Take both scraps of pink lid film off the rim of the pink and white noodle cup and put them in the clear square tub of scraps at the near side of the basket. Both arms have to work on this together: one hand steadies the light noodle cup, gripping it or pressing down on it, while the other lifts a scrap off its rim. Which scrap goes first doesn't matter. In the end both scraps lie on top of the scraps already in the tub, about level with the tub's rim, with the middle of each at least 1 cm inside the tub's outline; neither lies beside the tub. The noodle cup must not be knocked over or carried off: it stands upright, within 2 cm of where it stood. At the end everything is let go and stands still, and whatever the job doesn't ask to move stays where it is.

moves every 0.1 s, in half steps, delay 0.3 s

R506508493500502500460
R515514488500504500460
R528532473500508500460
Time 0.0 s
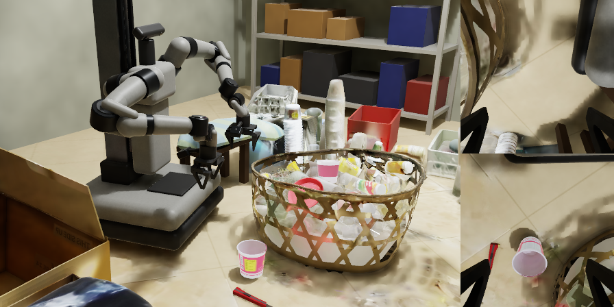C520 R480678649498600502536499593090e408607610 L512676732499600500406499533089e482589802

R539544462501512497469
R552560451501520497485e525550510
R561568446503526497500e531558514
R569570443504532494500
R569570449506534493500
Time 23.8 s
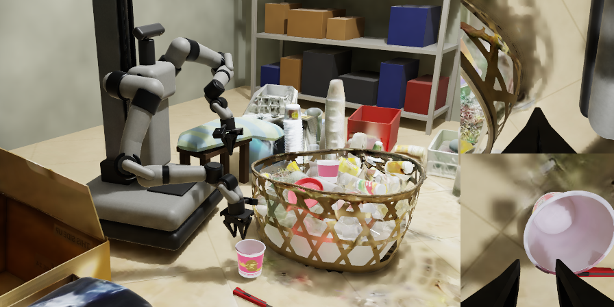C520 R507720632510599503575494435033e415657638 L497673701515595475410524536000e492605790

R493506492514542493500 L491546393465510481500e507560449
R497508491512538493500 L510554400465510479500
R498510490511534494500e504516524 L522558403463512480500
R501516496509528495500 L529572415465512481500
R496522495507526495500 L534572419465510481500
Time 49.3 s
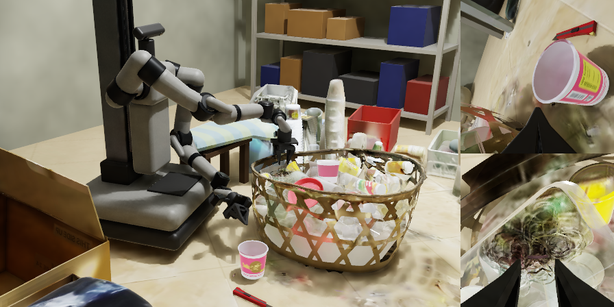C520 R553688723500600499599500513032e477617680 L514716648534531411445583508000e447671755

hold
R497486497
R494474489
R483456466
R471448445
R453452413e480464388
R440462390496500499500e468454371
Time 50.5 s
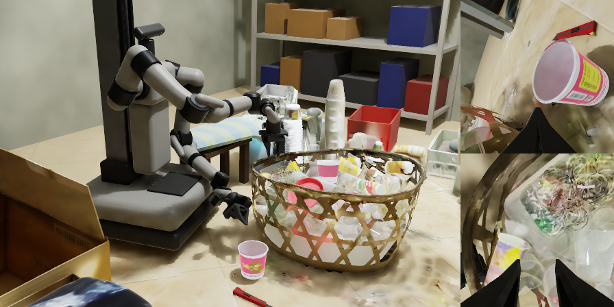C520 R538673700504600498598496520032e467609647 L514716647534531411445583508000e447671755

R435498381486478492500
R435498385486474490500
R432502384484474491500
R431500387486472490500
R435496387485472488500
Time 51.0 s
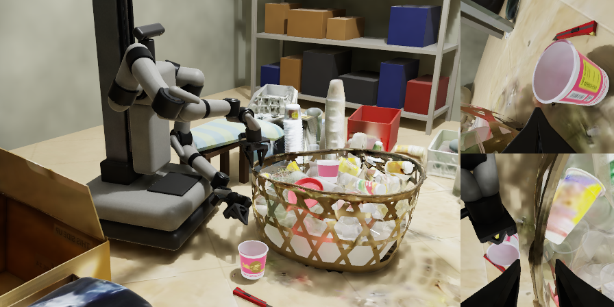C520 R520675675512599490590493542032e447598626 L514716647534531411445583508000e447671755

R433496386483472489500
R432498389483472489500
R433502392485472488500e397460493
R433508392485472488500e404466499
R431538399486474492500
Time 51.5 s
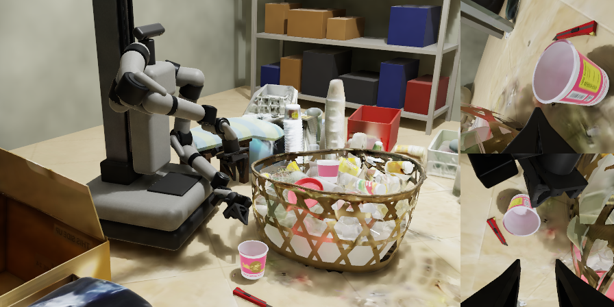C520 R502675647527595483573492568032e421585617 L514716647534531411445583508000e447671755

R435556404486474492500
R454586425487476494500
R464606447489476493500
R485624482492476495500
R499630503492478495500
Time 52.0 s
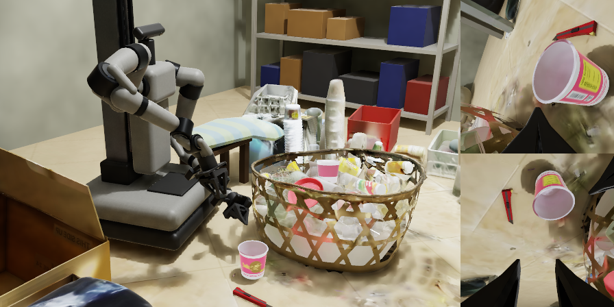C520 R490685626539590479555495584032e409583616 L514716647534531411445583508000e447671755

R514630516493480494500
R516632520496482495500
R521630518497490499500e542616510
R531626514e539618520
R529616515
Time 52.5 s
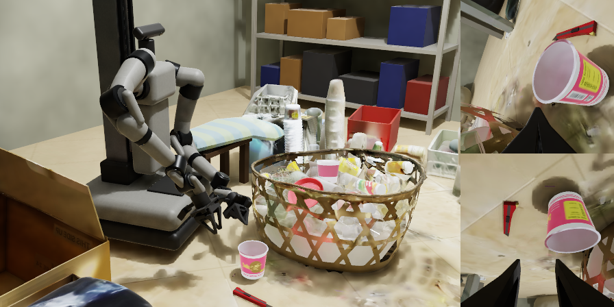C520 R489717623547586480538500592032e418602616 L514716647534531411445583508000e447671755

R523606511
R524584513
R528564507
R525540504
R516530503
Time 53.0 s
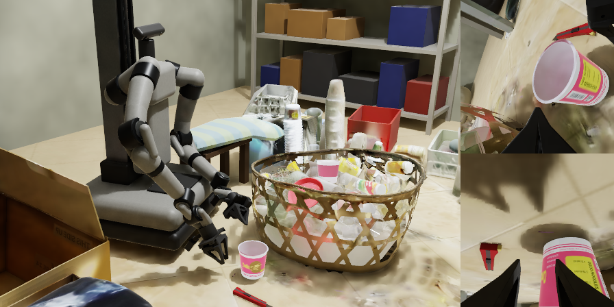C520 R496743624547586480538501593032e427625621 L514716647534531411445583508000e447671755

R506518504
R501508502
hold
hold
R501500496
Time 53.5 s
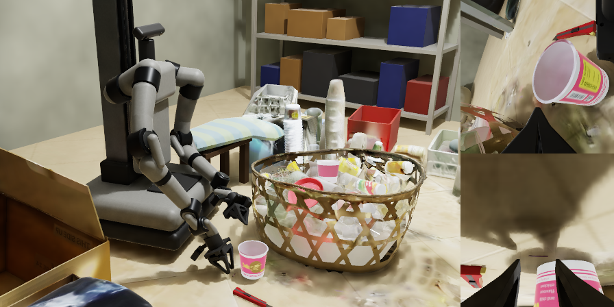C520 R500749625548586481537500593032e431632625 L514716647534531411445583508000e447671755

hold
hold
hold
hold
R504500499
R508502499
